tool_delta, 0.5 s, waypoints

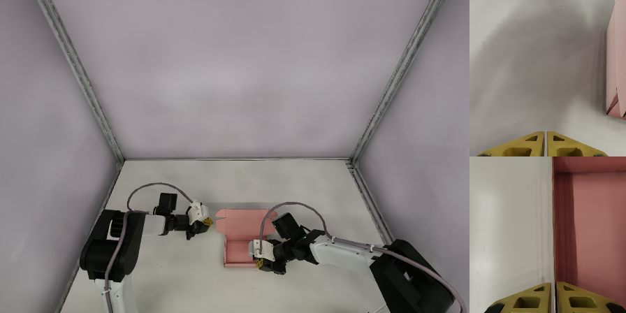R 88 817 303, -62 79 1, 0 -1 100, 1. L -87 814 447, 87 44 22, 25 -1 -97, 0. Camera 861, 0 71 70, 100 -1 0

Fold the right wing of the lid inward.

R500500500500500500499 L509502503497504500500
